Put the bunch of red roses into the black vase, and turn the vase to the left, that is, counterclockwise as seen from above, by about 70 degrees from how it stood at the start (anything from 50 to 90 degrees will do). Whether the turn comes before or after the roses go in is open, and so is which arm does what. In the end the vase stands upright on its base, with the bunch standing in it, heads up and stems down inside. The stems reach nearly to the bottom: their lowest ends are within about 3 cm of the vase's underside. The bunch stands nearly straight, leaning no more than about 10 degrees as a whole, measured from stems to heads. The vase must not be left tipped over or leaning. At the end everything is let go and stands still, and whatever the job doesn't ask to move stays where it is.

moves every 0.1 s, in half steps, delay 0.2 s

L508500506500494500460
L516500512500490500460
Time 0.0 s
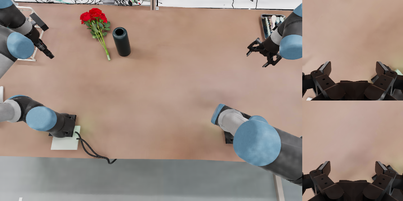C572 R634681362499600497570499429085 L370678379501600498569498428085

L543500531500474500460
L566502547500462500490
L600502569500442500460
L626504588499426502460
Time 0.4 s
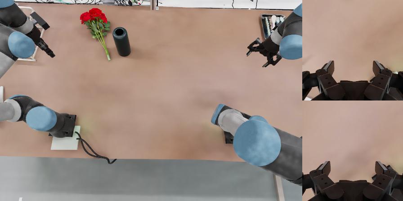C572 R634681363499600497570499429085 L373678381501600499574498432060

L650504604499410502460
L665506615499400502460
L674508620499394502463
L676510623499390502476
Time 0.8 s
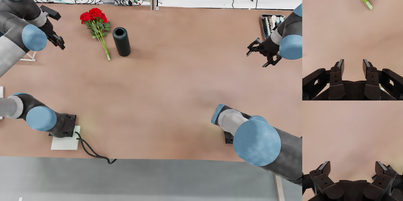C572 R634681363499600497570499429085 L386678391501600499589498454030

L678514624499388502490
L678516624499386502495
L678522624499382502500
L678526624499380502500
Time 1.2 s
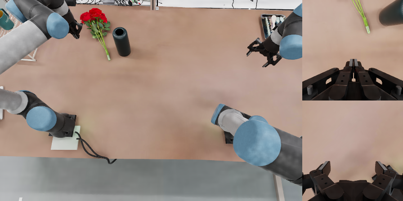C572 R634681363499600497570499429085 L406678406501600499600499498001

L675534622501376503500
L674540620501374503499
L652550605501382503499
L634558592499392502499
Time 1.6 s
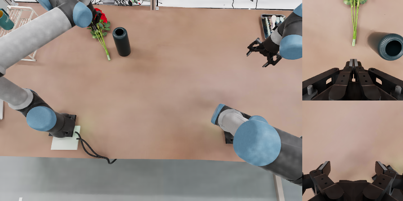C572 R634681363499600497570499429085 L428681421501600500588499547001

L595558565499418502499
L565556544500442500499
L539542525500464500499
L520530514500480500499
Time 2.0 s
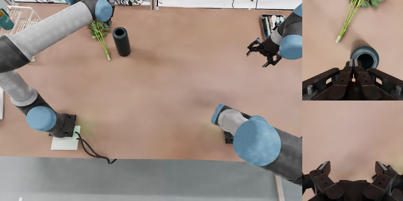C572 R634681363499600497570499429085 L444687432500600500559500581001

L510518507500490500499
L505510503
L504508502
L503506499
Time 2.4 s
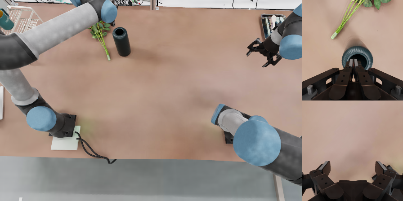C572 R634681363499600497570499429085 L447690434500600501549499587001

L501504498
hold
hold
hold
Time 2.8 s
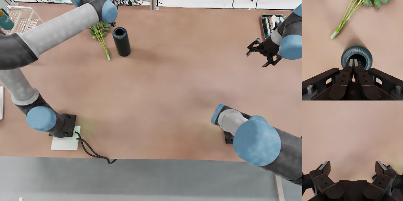C572 R634681363499600497570499429085 L448691434500600500549499587001

L507508499
L516514499
L529538498
L541562497
L537574497
L528580498
L517572497
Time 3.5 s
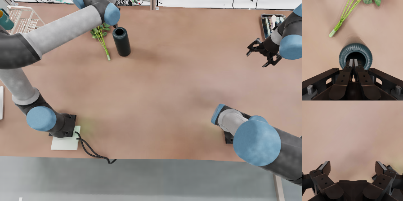C572 R634681363499600497570499429085 L451695434500600500549500587001

L509562500
L504550500
L502542501
L500528500
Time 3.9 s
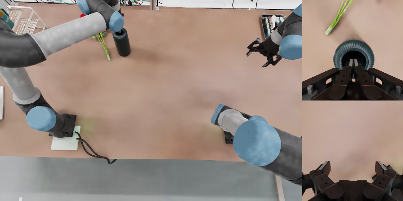C572 R634681363499600497570499429085 L453703434500600500549500587001

L500518500
L498508499499500502514
L498502499499500502510
L498500499499500502519
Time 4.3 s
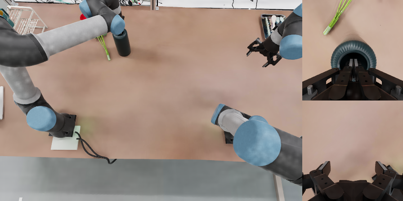C572 R634681363499600497570499429085 L454707434500600500549500587001

L500498500500500500519
L500496500500500500510
L500496500500500500508
L500496500500500500505
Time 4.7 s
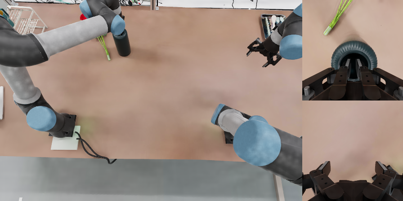C572 R634681363499600497570499429085 L454708434500600500549500587014

L500496500500500500505
L500496500500500500505
L502498501500494500518
L502498501500486500518
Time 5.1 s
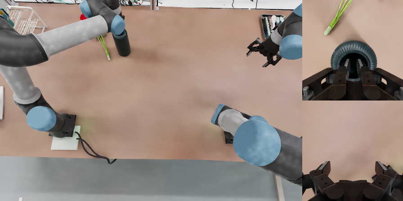C572 R634681363499600497570499429085 L453707434500600500549500587016

L500498500500468500518
L500500500500452500518
L500500500500428500518
L500500500500408500518
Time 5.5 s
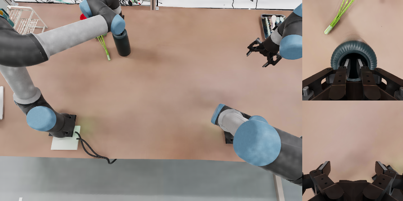C572 R634681363499600497570499429085 L454707434499600500542500591016

L500500500500394500518
L500500500500384500518
L500502500501378498518
L500502500501378498518
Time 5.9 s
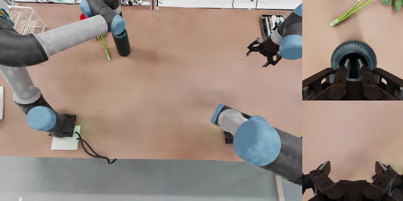C572 R634681363499600497570499429085 L454707434499600500505500600016

L500502500501388498518
L500500500500398500518
L498500499500420500518
L498500499500440500518
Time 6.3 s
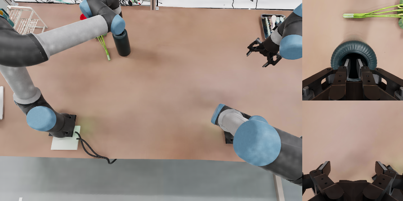C572 R634681363499600497570499429085 L454707434500600500462500592016

L498500499500462500518
L500500500500478500518
L500500500500488500518
L499500502500494500518
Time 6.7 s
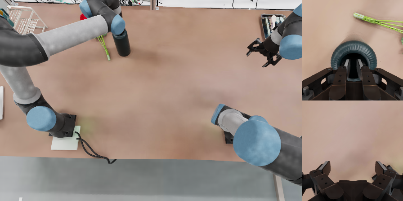C572 R634681363499600497570499429085 L454707434500600500438500578016

L499500502500498500518
L499500502500500500518
L500500500500502500518
L500500500500502500496
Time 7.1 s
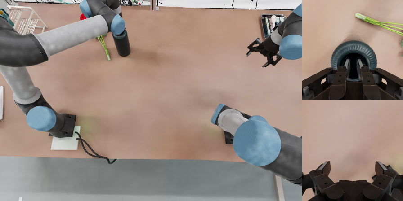C572 R634681363499600497570499429085 L454707434500600500434500575016

hold
L497488501
L497478501
L483448512
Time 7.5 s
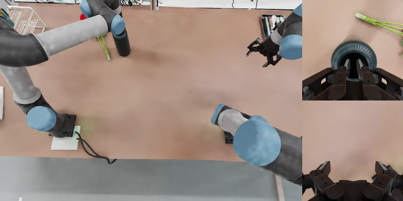C572 R634681363499600497570499429085 L454707434500600500435500576016

L470422521
L438418546493470506540
L409420566486438511540
L390448579479410517540
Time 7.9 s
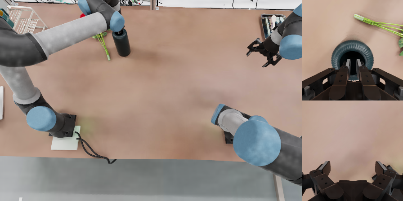C572 R634681363499600497570499429085 L451701436499600499435500576012

L378476586474388523540
L375508587470378526540
L375532587469372528535
L378558584469370528522
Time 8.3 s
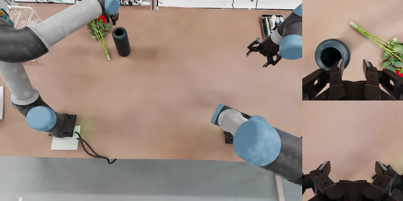C572 R634681363499600497570499429085 L438695445494599489411500546051

L381578583469370528521
L392594575471384524513
L404604567475396521500
L428594550482422516500
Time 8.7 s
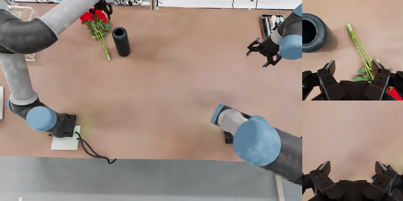C572 R634681363499600497570499429085 L426701454493597475400493501071

L447580537486444511500
L467556522492466507500
L481536511494480504500
L490520506496490503500
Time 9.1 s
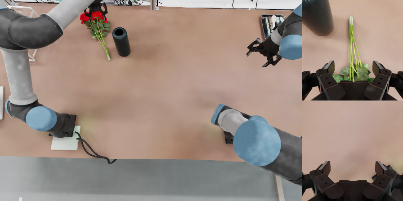C572 R634681363499600497570499429085 L416712461497594465407485467073

L496512503
L499508502
L499506502
L500504500
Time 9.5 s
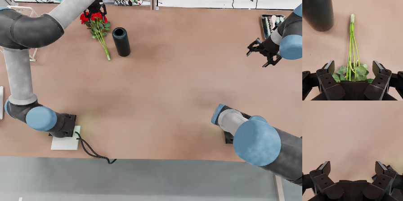C572 R634681362499600497570499429085 L415715462498593463409483462073

hold
hold
hold
hold
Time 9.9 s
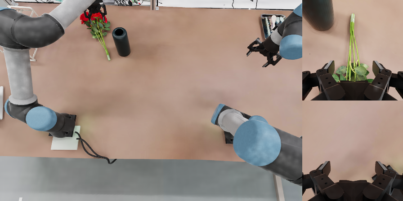C572 R634681362499600497570499429085 L415715462498593463409482461073

L496510503504500502500
L496520505505500504500
L490552511514502518500
L485578517524506529500
L477610516530508539500
L472632513535508543500
L472628507528506533500
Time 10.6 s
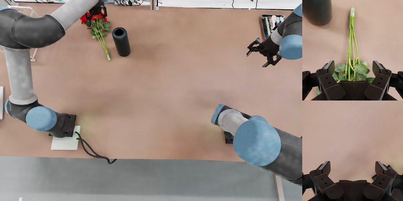C572 R634681362499600497570499429085 L413721463492594467410479461073

L474616499520504523500
L480594495512504512500
L484576492506502507500
L488560492
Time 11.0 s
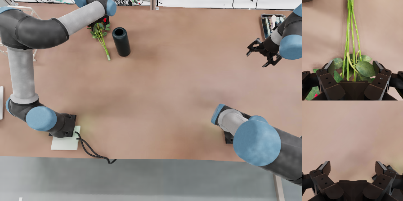C572 R634681362499600497570499429085 L410737465477595479413470460073

L490548493
L494534495502500501460
L495522496500500500460
L497514496500500500460
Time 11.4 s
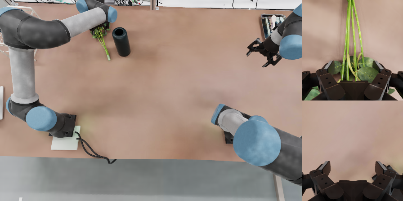C572 R634681362499600497570499429085 L408744464475595480413469460073

L497508496
L499506497500500500460
L499504497500502500460
L499502497500502500460
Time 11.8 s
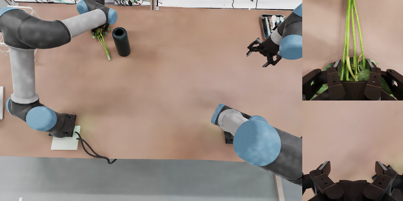C572 R634681362499600497570499429085 L408746464475595481414469460042

L499502497500500500460
L499502497500500500460
L499500497500500500460
hold
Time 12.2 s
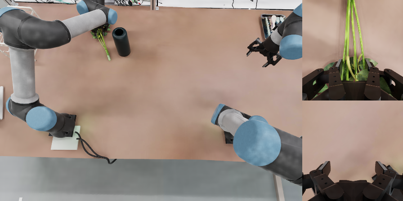C572 R634681362499600497570499429085 L408746464475595481413470460041

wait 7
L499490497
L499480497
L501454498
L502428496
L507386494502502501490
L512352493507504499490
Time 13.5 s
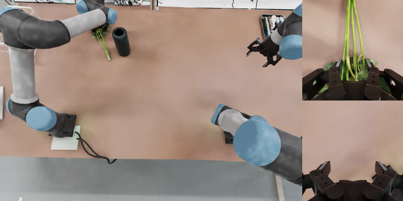C572 R634681362499600497570499429085 L408745463475595481413469460041

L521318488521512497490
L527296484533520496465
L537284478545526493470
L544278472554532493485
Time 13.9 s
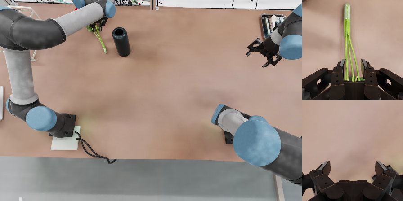C572 R634681362499600497570499429085 L409730462475595484413471461023

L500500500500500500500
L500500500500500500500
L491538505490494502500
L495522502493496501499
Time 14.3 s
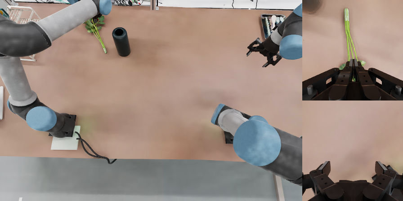C572 R634681362499600497570499429085 L412710461476597500409478465001

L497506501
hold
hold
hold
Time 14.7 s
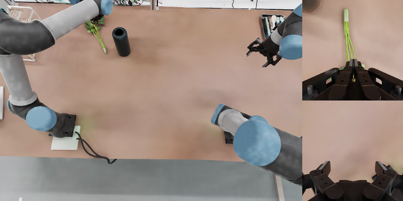C572 R634681362499600497570499429085 L411714461476597496410476464001

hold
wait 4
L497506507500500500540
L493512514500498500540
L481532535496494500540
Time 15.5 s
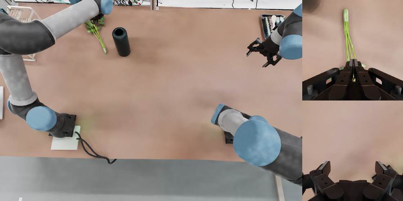C572 R634681362499600497570499429085 L411714461476597495410476464001

L471550553491490500540
L459576569484484501540
L450598578479478501540
L445616574477476502532
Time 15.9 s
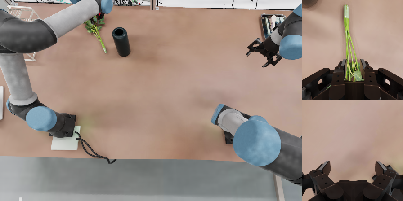C572 R634681362499600497570499429085 L409718466476597493411475462040

L444628567477476502531
L450622549484482501523
L456610532488488501510
L467590518495494502500
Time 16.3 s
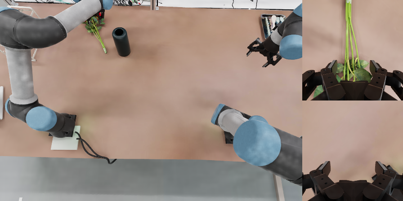C572 R634681362499600497570499429085 L403730474476596483415471457066

L474574508
L482558500
L486548498
L491534496500500500460
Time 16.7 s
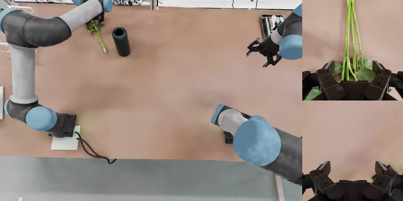C572 R634681362499600497570499429085 L399742477476595478417469454072

L493524497500500500460
L496514498500500500460
L496510498
L499506497500500500460
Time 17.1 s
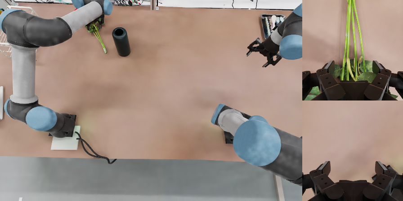C572 R634681362499600497570499429085 L398746476476595479417469454061

L499506497500500500460
L499504497498500499460
L499504497498500499460
L499502497498500499460
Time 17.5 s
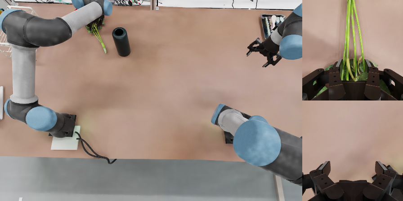C572 R634681362499600497570499429085 L398746476477595479417469454040

L499502497498500499460
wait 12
L499492497
L499482497
L502452496
L503424495
L509380491504502502490
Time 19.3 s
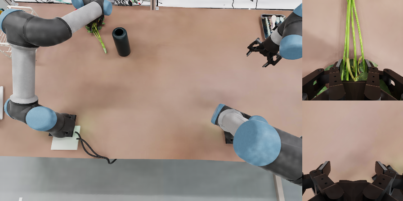C572 R634681362499600497570499429085 L398746476477595478417469454040

L516342490509506500490
L528310482523514498490
L538290476535522497490
L551278467549528494490
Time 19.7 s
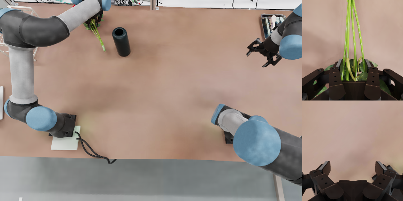C572 R634681362499600497570499429085 L398735475476595479416469455040

L560276457556534493490
L571278447563538492490
L577280439568542492490
L588286431573544490490
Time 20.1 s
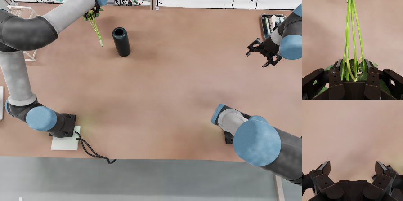C572 R634681362499600497570499429085 L404707471477597502410480461040

L593290425578546490490
L604298416582548490490
L609302410585550489490
L617312403589554489490
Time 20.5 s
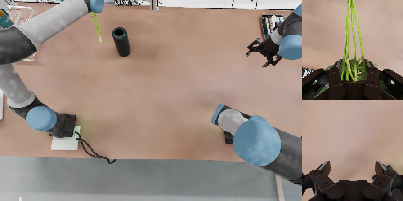C572 R634681362499600497570499429085 L414686465483594530404492472040

L621320398592556488490
L626336393596558488490
L627348390596558488490
L622374392596556488490
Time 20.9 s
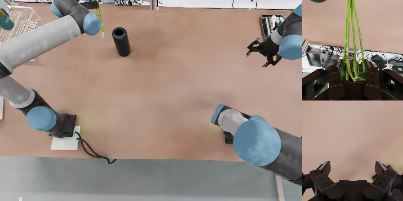C572 R634681362499600497570499429085 L428664454497577564400502493040

L616396395592554488490
L596426408583548488490
L580450420571542489490
L559474440553532492490
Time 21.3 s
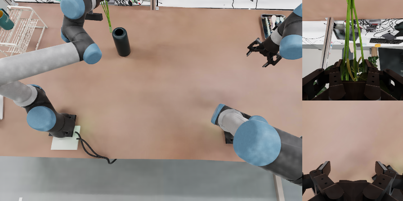C572 R634681362499600497570499429085 L444649443519546587402504519040

L544490454537522496490
L528498469521512497490
L518500480512506499490
L510500489507504499490
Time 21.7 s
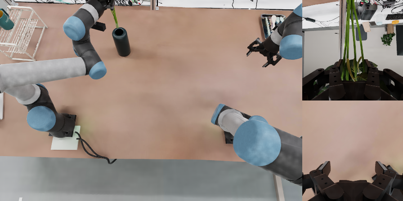C572 R634681362499600497570499429085 L452645435533523591406501534040

L505500494
L504498495
L504498497
L504498497
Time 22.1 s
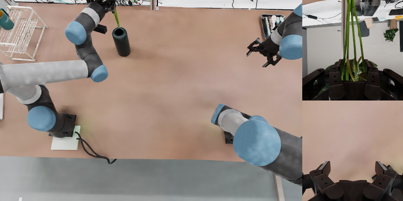C572 R634681362499600497570499429085 L453645433535519592407500536040

hold
hold
hold
hold
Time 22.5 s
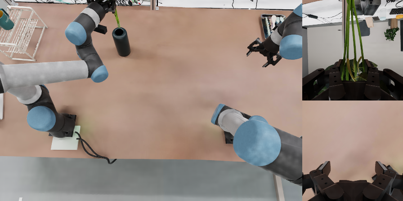C572 R634681362499600497570499429085 L454645433536519592407500536040

hold
L498508499
L498516499
L498540499
L498560499497500501490
L499590497
L497614496
L497632496
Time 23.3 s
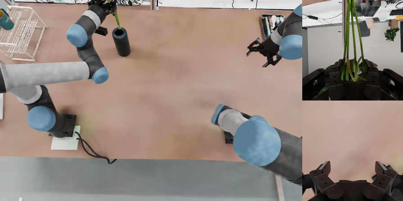C572 R634681362499600497570499429085 L454650433536519591407500537040

L497644496
L497650496
L497652496
L497652496
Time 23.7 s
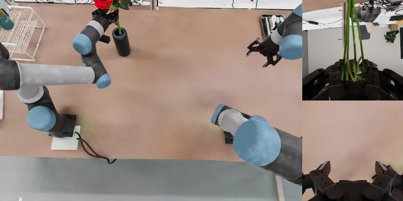C572 R634681362499600497570499429085 L453663433536520591407500537040

L496650498
L496634498
L498620499
L498594499
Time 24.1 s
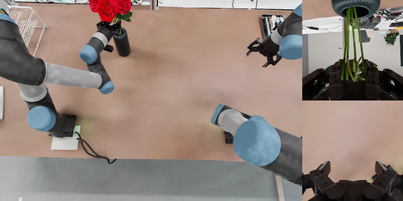C572 R634681362499600497570499429085 L453684432536520591407500537040

L498574499
L498558499
L498546499
L498538499
